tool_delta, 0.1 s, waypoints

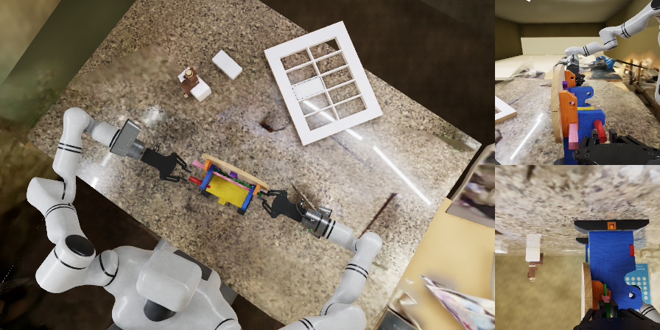R 49 1025 23, -88 16 44, -45 1 -89, 13. L -180 1025 86, 85 30 -43, -45 0 -89, 23. Camera 1163, 1 99 11, 100 -1 0

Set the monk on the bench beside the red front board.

R497500481500498500499 L493478479512495493526
